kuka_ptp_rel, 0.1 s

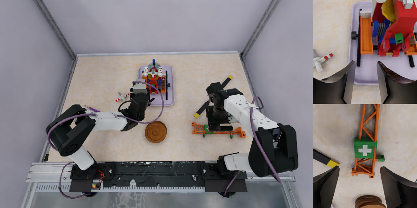R joints 11 79 51 -63 12 103, 216 -263 72, 2 -20 -98, -100 4 -2, 74. L joints -46 98 43 34 -43 -16, 372 76 103, 96 -2 -28, -1 -100 2, 38. Camera -114 -18 855, 49 2 -87, 0 -100 -2

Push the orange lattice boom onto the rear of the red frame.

R: PTP_REL {A1 0.01, A2 0.00, A3 -0.02, A4 -0.05, A5 -0.01, A6 0.15}
R: GRIP(74.4)
L: GRIP(37.8)
